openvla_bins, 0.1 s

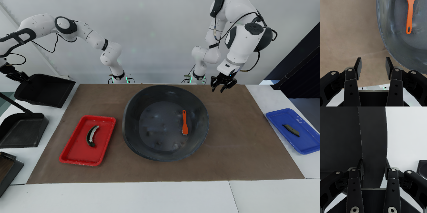R -1028 -186 911, 15 54 83, -99 7 13, 40. L 356 -101 729, -2 58 81, -99 -13 7, 48. Camera 803, 3 -58 -81

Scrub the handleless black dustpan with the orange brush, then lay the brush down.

121 130 130 128 128 128 0 128 128 128 128 128 128 139
